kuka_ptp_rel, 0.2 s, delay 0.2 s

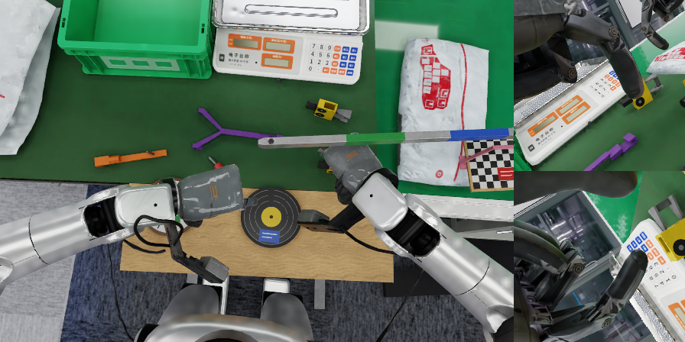R joints -38 -30 58 -105 74 45 0, 388 -154 133, 32 -27 -91, 82 56 12, 38, tips 70 131 112, 68 149 132, 26 100 80, 22 99 84, 8 124 87. L joints -39 24 -70 -97 -62 -15 -12, 296 28 150, 22 -31 -93, -30 88 -36, 67, tips 47 -114 134, 25 -157 151, -11 -109 87, -17 -112 85, -26 -133 88. Camera 209 -22 908, 20 2 -98, 9 -100 0

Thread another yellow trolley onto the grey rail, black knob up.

R: PTP_REL {A1 -3.53, A2 2.68, A3 4.57, A4 4.83, A5 -2.24, A6 -0.80, A7 1.76}
R: GRIP(42.7)
L: GRIP(69.8)
